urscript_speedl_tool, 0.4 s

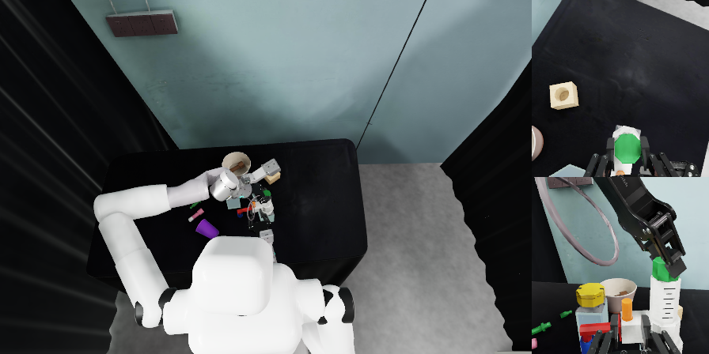R -30 1125 467, -24 1 97, 97 0 24, 27. L 6 1058 516, 50 82 28, 48 1 -87, 32. Camera 1296, 1 87 49, 100 -1 0

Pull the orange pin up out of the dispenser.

speedl(in_tool([-0.002, 0.002, 0.072, -0.01, 0.00, 0.00]), a=5) # right
rq_move(174) # right
speedl(in_tool([0.000, 0.000, 0.000, 0.00, 0.00, 0.00]), a=5) # left
rq_move(255) # left
